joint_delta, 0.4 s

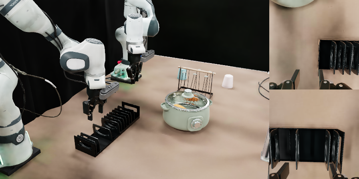R joints 38 -18 9 -159 7 138 42, 248 -266 161, -6 0 -100, -3 -100 1, 72. L joints -17 5 -44 -126 6 130 -62, 277 69 218, 0 0 -100, -3 -100 0, 36. Camera 873 -1074 761, -42 80 -42, 89 46 0

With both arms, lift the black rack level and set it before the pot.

R485444486446487511478499 L481547501498547533450501
